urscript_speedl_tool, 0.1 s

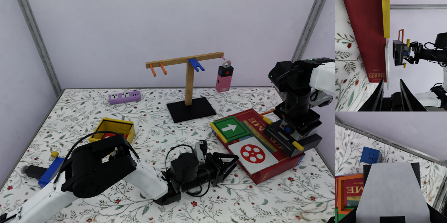R 405 493 488, 38 91 16, 39 0 -92, 70. L 205 570 414, 92 -2 38, -2 -100 0, 33. Camera 647, -1 65 76, 100 1 0

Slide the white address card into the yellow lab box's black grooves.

speedl(in_tool([0.000, 0.000, 0.000, 0.00, 0.00, 0.00]), a=5) # right
rq_move(102) # right
speedl(in_tool([0.001, 0.002, 0.024, -0.07, 0.01, 0.02]), a=5) # left
rq_move(163) # left
